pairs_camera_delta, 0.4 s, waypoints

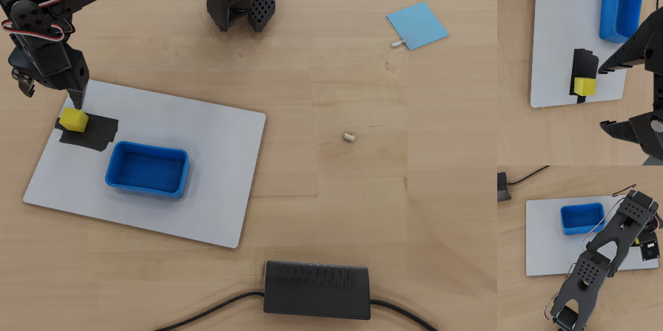R -243 -86 433, -18 42 89, 97 21 10, 51. Camera 454, 1 -31 -95

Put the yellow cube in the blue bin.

position x=-4 y=+16 z=+36 rotation rx=+0.5 ry=+0.6 rz=-0.2 grip=-1
